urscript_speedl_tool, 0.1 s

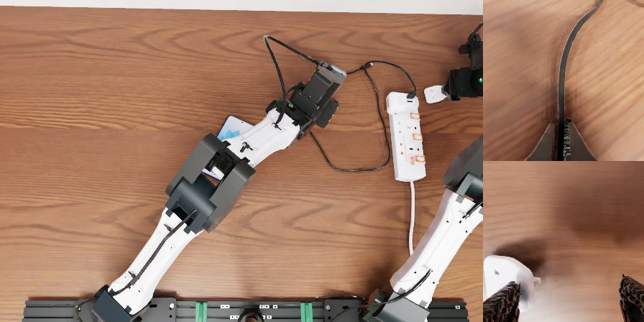R 541 857 485, -3 94 34, 100 0 6, 61. L 210 880 469, 41 69 59, 82 1 -57, 3. Camera 898, 2 94 33, 100 -2 0

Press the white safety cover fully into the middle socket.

speedl(in_tool([0.000, 0.000, 0.000, 0.00, 0.00, 0.00]), a=5) # right
rq_move(84) # right
speedl(in_tool([0.000, 0.000, 0.000, 0.00, 0.00, 0.00]), a=5) # left
rq_move(255) # left
